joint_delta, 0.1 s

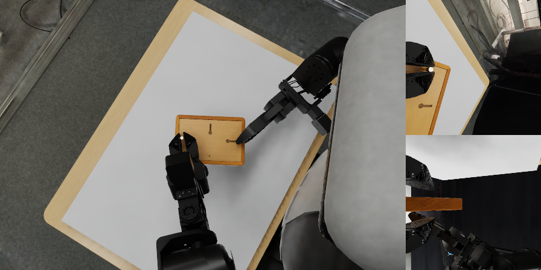R joints 11 -28 20 -65 118 -37 -68, 203 -87 139, 33 94 1, -1 0 100, 46. L joints 9 31 -39 -117 17 32 -1, 326 -25 174, 52 -63 -58, -74 -67 6, 6. Camera 203 89 1025, 10 -16 -98, -86 -50 0

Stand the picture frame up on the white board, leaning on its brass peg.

R495504502499501499504495 L500500500500500500500494
